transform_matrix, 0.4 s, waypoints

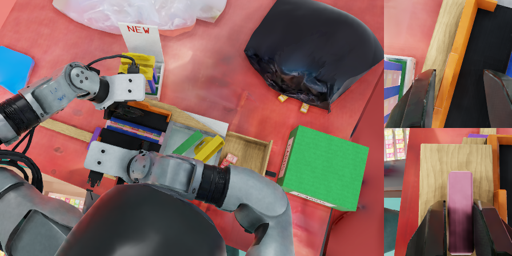R 118 176 138, -13 59 -79, 98 21 -1, 14. L 254 200 128, 26 -51 -82, -90 -44 -1, 31. Camera 115 -1 788, 22 11 -97, 46 -89 0
right matrix: -0.159 0.979 -0.132 0.118 0.779 0.206 0.592 0.176 0.607 -0.009 -0.795 0.138; gripper: 0.014
left matrix: 0.352 -0.900 0.257 0.254 -0.740 -0.436 -0.512 0.200 0.573 -0.010 -0.819 0.128; gripper: 0.031

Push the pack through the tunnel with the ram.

right matrix: -0.019 0.999 0.046 0.147 0.722 -0.019 0.691 0.132 0.691 0.046 -0.721 0.198; gripper: 0.000
left matrix: 0.336 -0.780 0.527 0.229 -0.763 -0.554 -0.333 0.259 0.552 -0.290 -0.782 0.152; gripper: 0.054
